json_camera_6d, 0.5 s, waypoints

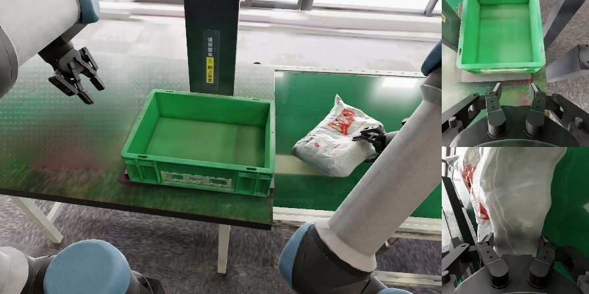R 478 7 966, -48 14 87, 50 86 14, 72. L -322 -141 713, 40 67 63, -16 73 -67, 50. Camera 702, 2 -68 -73
{"right": {"position": [0.478, 0.007, 0.966], "rotation": [0.722, -0.496, 0.482, 0.497, 0.857, 0.137], "gripper": 0.072}, "left": {"position": [-0.322, -0.141, 0.713], "rotation": [0.903, -0.164, -0.397, -0.163, 0.725, -0.669], "gripper": 0.050}}

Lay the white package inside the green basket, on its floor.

{"right": {"position": [0.436, -0.117, 0.813], "rotation": [0.775, -0.450, 0.443, 0.455, 0.885, 0.102], "gripper": 0.033}, "left": {"position": [-0.322, -0.140, 0.713], "rotation": [0.903, -0.164, -0.397, -0.163, 0.725, -0.669], "gripper": 0.050}}
